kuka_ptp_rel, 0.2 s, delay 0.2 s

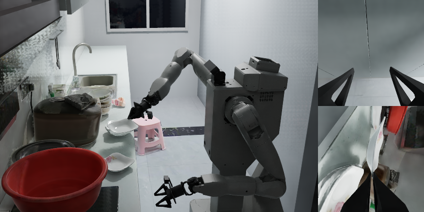R joints 41 -123 -28 125 -8 -10 -8, 582 -135 124, 70 63 -33, 17 31 94, 6. L joints -30 5 2 -125 4 26 -1, 454 241 -188, 93 -1 -37, -1 -100 -1, 89. Torso joints -555. Camera 600 1794 902, -9 -93 -34, -99 10 0

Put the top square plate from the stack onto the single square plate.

R: PTP_REL {A1 1.20, A2 -3.85, A3 -1.34, A4 -1.80, A5 -1.90, A6 1.47, A7 -1.61}
R: GRIP(0.0)
